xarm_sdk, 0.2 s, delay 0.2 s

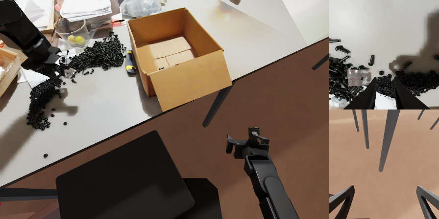R 421 -292 -135, 82 -11 -56, -3 -99 14, 99. L 582 409 58, 0 1 -100, -95 30 0, 27. Base. Camera 218 24 455, 50 1 -87, 0 -100 -1
right.set_servo_cartesian([421.4, -291.6, -135.3, 165.9, -54.7, 9.6])
right.set_gripper_position(844)
left.set_servo_cartesian([582.4, 408.7, 58.0, 179.9, 0.4, -107.6])
left.set_gripper_position(225)
base.move(0.0, 0.0, 0.0)

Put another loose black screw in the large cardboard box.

right.set_servo_cartesian([421.3, -291.5, -135.4, 165.9, -54.7, 9.7])
left.set_servo_cartesian([603.0, 397.3, 68.0, 180.4, -0.1, -103.2])
left.set_gripper_position(230)
